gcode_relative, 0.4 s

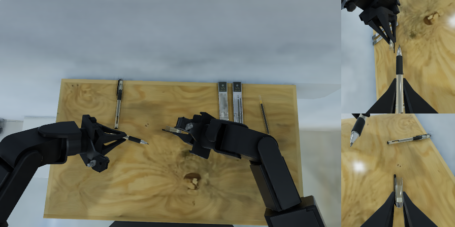R 487 -4 65, 21 74 -64, 97 -26 2, 12. L 462 136 110, 19 -80 -56, -79 21 -57, 10. Camera 364 10 816, 22 1 -98, 2 -100 0

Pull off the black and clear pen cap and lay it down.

T1 G91 G1 X9.4 Y-6.4 Z-32.6 A0.5 B-0.2 C-0.1 S0.0
T2 G91 G1 X0.0 Y0.0 Z0.0 A0.0 B0.0 C0.0 S0.0
